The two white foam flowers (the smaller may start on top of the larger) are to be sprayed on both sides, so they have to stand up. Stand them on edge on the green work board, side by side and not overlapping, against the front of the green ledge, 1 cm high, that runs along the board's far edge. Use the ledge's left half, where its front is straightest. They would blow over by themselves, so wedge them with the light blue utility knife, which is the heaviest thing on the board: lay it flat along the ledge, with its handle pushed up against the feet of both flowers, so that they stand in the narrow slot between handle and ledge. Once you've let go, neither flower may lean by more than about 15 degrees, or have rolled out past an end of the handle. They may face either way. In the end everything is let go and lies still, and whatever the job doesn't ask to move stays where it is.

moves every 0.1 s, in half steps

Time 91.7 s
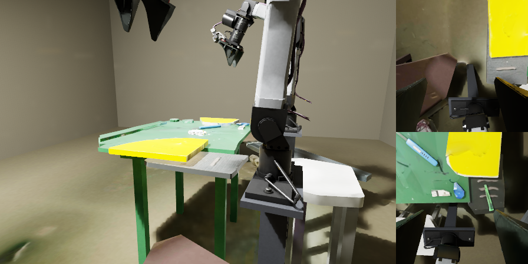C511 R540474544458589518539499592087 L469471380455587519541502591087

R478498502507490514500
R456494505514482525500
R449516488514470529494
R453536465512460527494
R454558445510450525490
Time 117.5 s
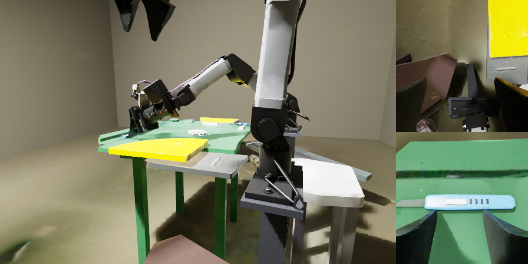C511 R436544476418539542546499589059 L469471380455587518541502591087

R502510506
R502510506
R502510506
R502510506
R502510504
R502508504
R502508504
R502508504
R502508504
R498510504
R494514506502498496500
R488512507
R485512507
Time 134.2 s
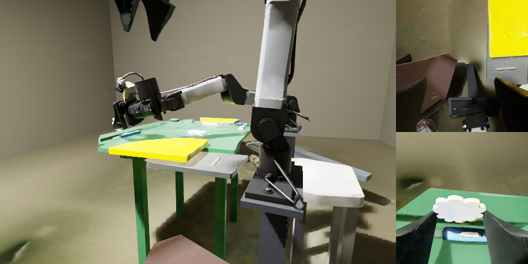C511 R422534475414516548544479587059 L469471380455587518541502591087

R502528500
R502530500
R504528500
R506536502
R506538502502502494500
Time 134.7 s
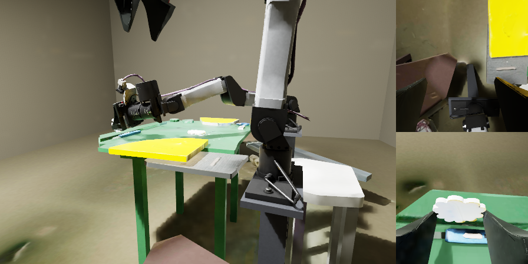C511 R421534475413514548545481587059 L469471380455587518541502591087

R508542503503502492500
R506536502504502494500
R504522502
R504514502
R504510502
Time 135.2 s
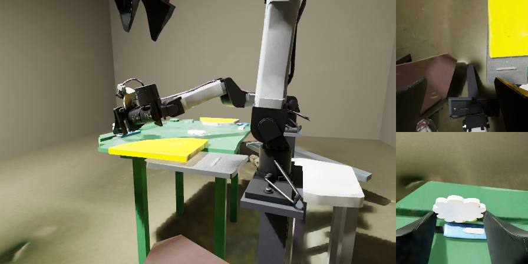C511 R422538475414516548544479587059 L469471380455587518541502591087

R504508500
R504510502
R504510500
R504510500
R504510498
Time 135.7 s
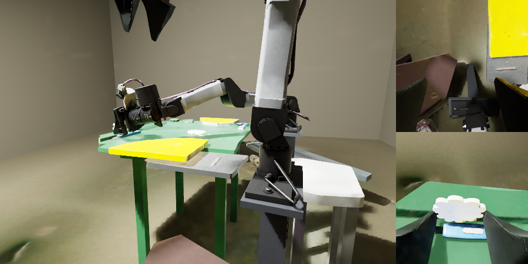C511 R422539475414516549545479587059 L469471380455587518541502591087

R502506498
hold
hold
R500500500500500498514
R500500500500500498507
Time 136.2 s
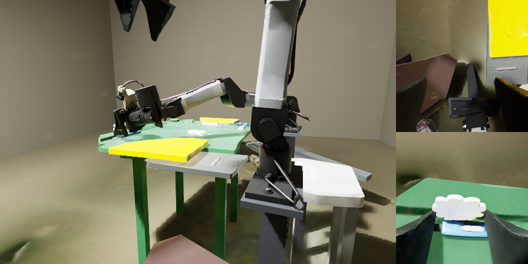C511 R423540475415517549545477586066 L469471380455587518541502591087

R498494500
R498496498
R498496496
R498496496
R498496498
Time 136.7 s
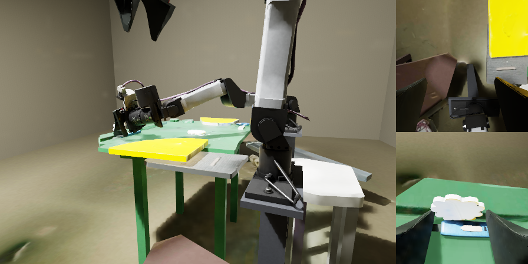C511 R423540476415517549545477586066 L469471380455587518541502591087

R493478492483500513521
R489460489468504525521
R489454487464504527512
R489446487468502525500
R489426489476502524500
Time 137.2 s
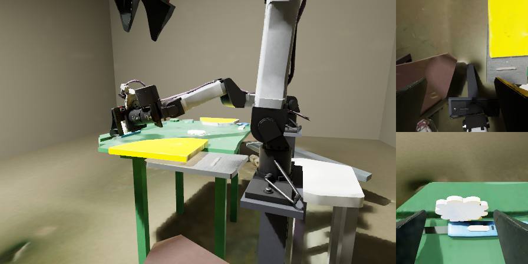C511 R422540474415517549549492587086 L469471380455587518541502591087

R489406491482500523500
R495390492486500523500
R501376490488502523500
R523376482489502517500
R541384479491502513500
